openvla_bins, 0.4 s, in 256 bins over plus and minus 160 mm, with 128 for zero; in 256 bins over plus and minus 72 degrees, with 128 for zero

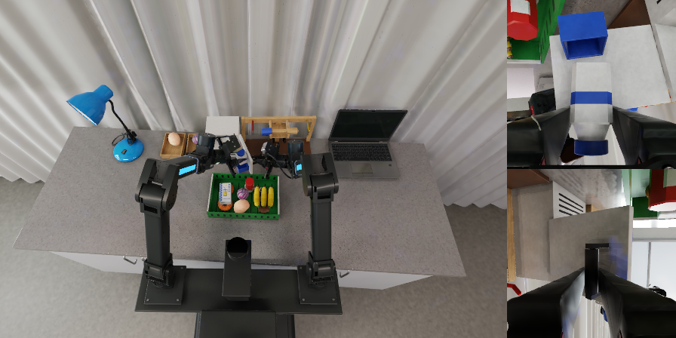R 11 -43 1134, -89 -10 45, -33 82 -47, 14. L -50 -56 1094, 75 -8 66, -39 -86 33, 40. Camera 1094, 0 -50 -86

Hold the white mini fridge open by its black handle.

128 128 128 128 128 128 0 128 128 128 128 128 128 0
